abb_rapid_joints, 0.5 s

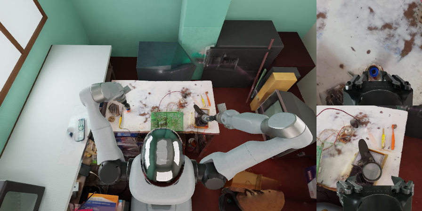R joints -95 -45 21 120 122 -9 5, 435 -341 139, 45 12 -88, 27 -96 0, 91. L joints 131 70 -34 -78 -110 19 29, 551 280 44, 10 -11 -99, -76 -65 0, 28. Camera -138 6 1298, 50 2 -87, 3 -100 -1
T_ROB_R: MoveAbsJ [-94.6,-45.1,20.6,120.4,122.2,-8.6,5.4], vmax, fine, tool0;
T_ROB_R: g_MoveTo 90.7;
T_ROB_L: MoveAbsJ [131.4,70.5,-34.0,-78.0,-110.2,19.4,29.4], vmax, fine, tool0;
T_ROB_L: g_MoveTo 28.2;

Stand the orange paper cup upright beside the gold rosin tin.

T_ROB_R: g_MoveTo 90.9;
T_ROB_L: MoveAbsJ [128.3,70.4,-33.3,-79.3,-109.9,20.8,30.8], vmax, fine, tool0;
T_ROB_L: g_MoveTo 65.8;
